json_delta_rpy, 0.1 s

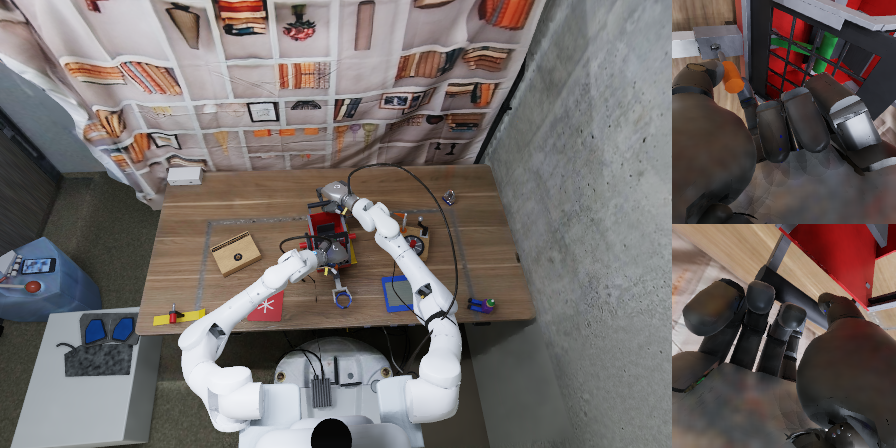R 726 24 185, 19 30 -93, -96 -16 -25, 17, tips -45 -145 237, -44 -172 236, -11 -127 173, 11 -126 167, 23 -134 140. L 495 -20 106, 11 16 -98, 83 -56 0, 14, tips -68 152 218, -68 176 219, -32 149 128, -13 151 125, 2 166 111. Camera -94 9 1419, 51 -2 -86, -4 -100 0

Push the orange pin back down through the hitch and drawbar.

{"right": {"grip": 0.00}, "left": {"position": {"x": -1.0, "y": -0.5, "z": -4.5}, "rotation": {"roll": 0.1, "pitch": 0.1, "yaw": 0.1}, "grip": 0.00}}
